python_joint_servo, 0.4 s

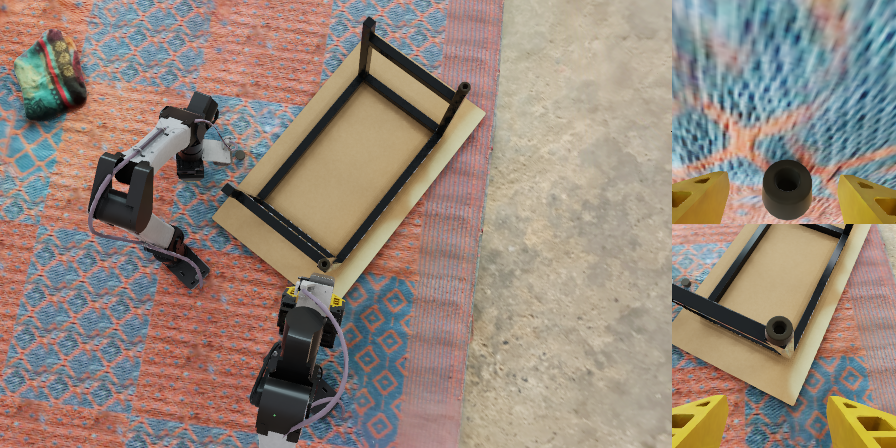R joints 29 51 88 -83 0 0, 159 -128 341, 60 35 -72, 51 -86 0, 55. L joints 25 93 50 -53 -12 66, 191 350 19, -18 15 -97, -65 -76 1, 56. Camera 147 -187 1366, 13 12 -98, 69 -73 0
right.servo_j([0.514, 0.894, 1.527, -1.441, -0.004, -0.007])
right.gripper.move(0.055)
left.servo_j([0.436, 1.623, 0.865, -0.924, -0.202, 1.144])
left.gripper.move(0.056)

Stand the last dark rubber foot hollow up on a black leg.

right.gripper.move(0.056)
left.servo_j([0.413, 1.631, 0.862, -0.919, -0.212, 1.118])
left.gripper.move(0.045)
